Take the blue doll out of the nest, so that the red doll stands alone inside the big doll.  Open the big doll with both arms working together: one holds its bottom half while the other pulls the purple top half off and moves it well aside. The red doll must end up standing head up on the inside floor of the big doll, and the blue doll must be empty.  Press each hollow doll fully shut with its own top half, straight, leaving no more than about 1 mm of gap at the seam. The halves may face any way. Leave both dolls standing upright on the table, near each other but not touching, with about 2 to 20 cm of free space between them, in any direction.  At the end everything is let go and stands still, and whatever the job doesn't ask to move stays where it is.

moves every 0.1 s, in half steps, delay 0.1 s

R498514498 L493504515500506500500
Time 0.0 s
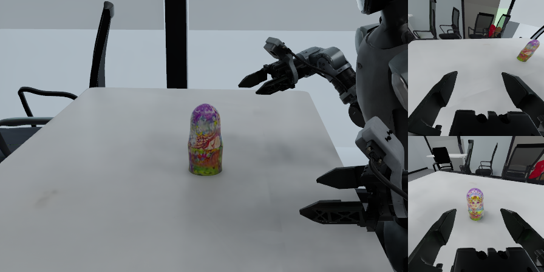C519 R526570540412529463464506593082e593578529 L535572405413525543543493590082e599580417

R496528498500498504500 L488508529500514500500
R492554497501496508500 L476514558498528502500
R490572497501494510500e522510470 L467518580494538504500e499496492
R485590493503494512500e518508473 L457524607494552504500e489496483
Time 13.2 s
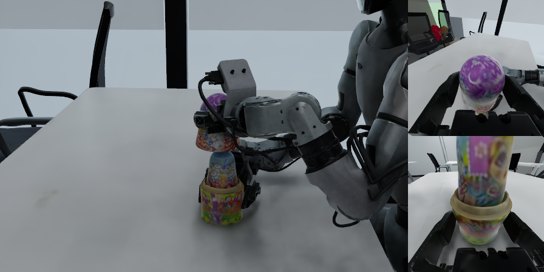C519 R508607468467516407406502534076e566581509 L505565469461525588591500541067e555579420

L437516394498446500490
L441544402498456500490
L448566413498466500490
L464592440500482500490
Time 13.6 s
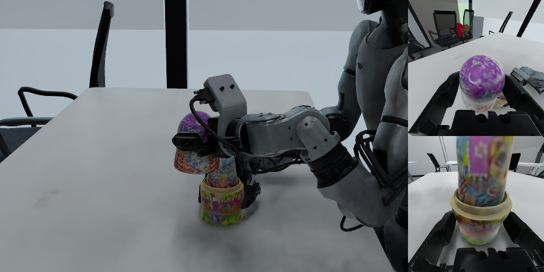C519 R508607468467516407406502534076e566581509 L495571453439526575577499564067e559581418

L475602464500492504490
L485600479
L491592489
L496576494
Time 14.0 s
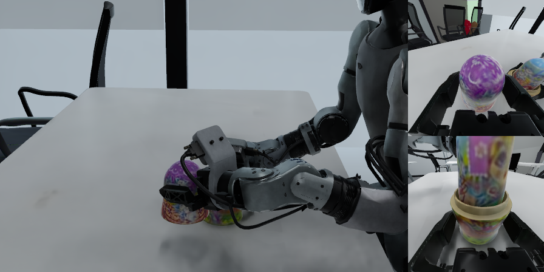C519 R508607468467516407406502534076e566581509 L490588445434525570572498569067e566584419

L500566496
L500548498
L502538500
L502528504
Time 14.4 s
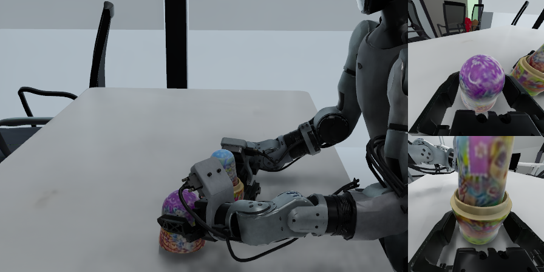C519 R508607468467516407406502534076e566581509 L489599444433526570572499569067e566584420

L502522506
L502514506
L502506506
L502502506
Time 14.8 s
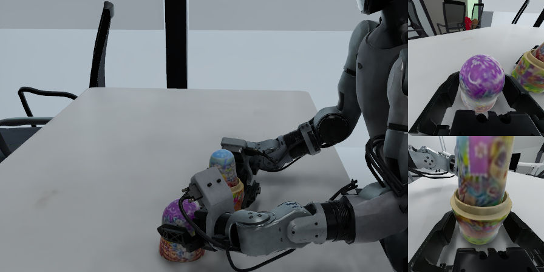C519 R508607468467516407406502534076e566581509 L489602443433525570572500569067e566585421

L504502506
L502502506
L502502506
L502502506
L502502504
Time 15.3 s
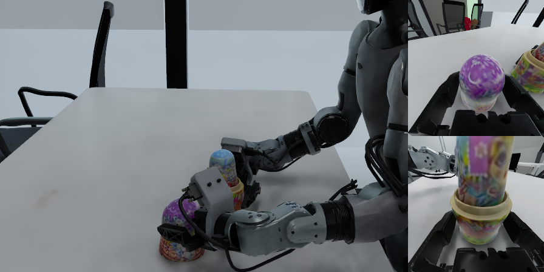C519 R508607468467516407406502534076e566581509 L489602444434525570573500569067e566584421

L502502502
hold
hold
hold
L502502500500500498514
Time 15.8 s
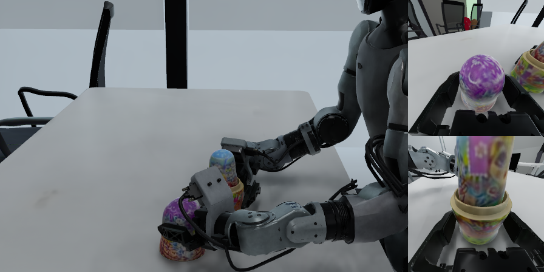C519 R508607468467516407406502534076e566581509 L489602444434525571573500568067e566585421

L502502500500500498514
L500500500500500500512
hold
hold
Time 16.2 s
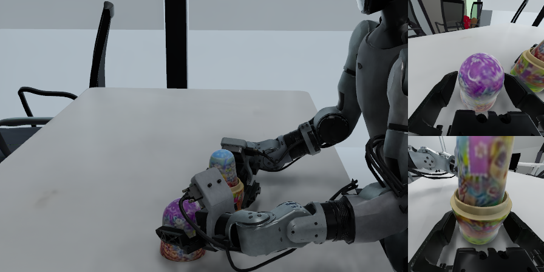C519 R508607468467516407406502534076e566581509 L490603444434526571573499568080e566585421

hold
hold
L504484494
L509468487
L522438476
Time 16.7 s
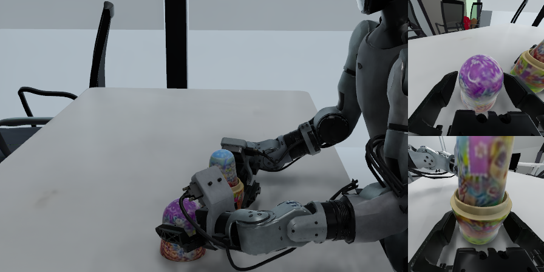C519 R508607468467516407406502534076e566581509 L490601444434526571573500568080e567584420

L530418472
L548424503496516496500
L565440538489530493500
L577466571485544489500
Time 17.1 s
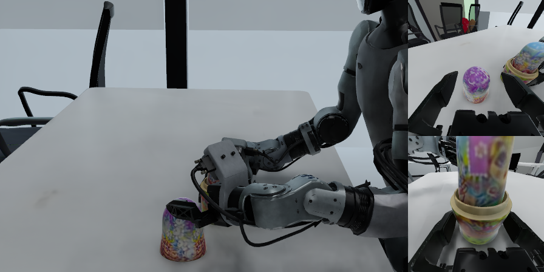C519 R508607468467516407406502534076e566581509 L496589442438528573577501564080e570583416

L584486590483550487500
L570500589485548487485
L556504584485542489485
L527510574491524493492
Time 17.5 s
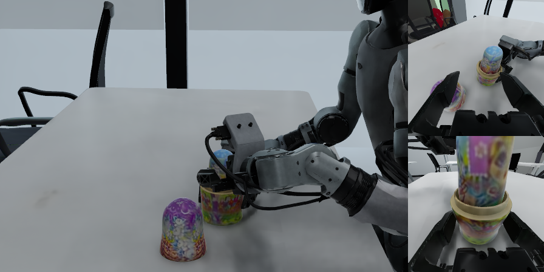C519 R508607468467516407406502534076e566581509 L509586457463538584592501540070e569582413

L509516570494510494500
L492520563
L484520557
L485520541
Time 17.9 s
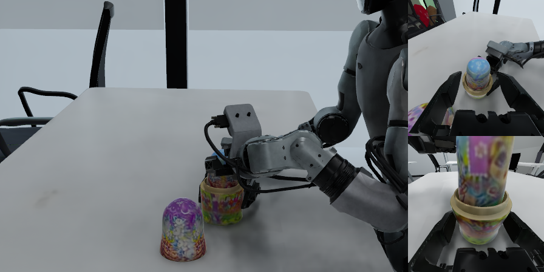C519 R508607468467516407406502534076e566581509 L510587470471541587595501532066e564582416

L488520529
L493514513
L494508502
L496504498
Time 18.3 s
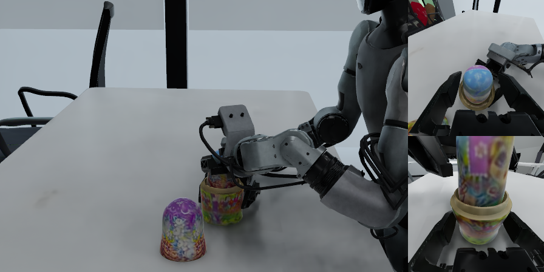C519 R508607468467516407406502534076e566581509 L509589475471542586595500532066e562583420

L498502498
L498502498
L498502498
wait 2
L500500498500500500460
L500500498500500500460
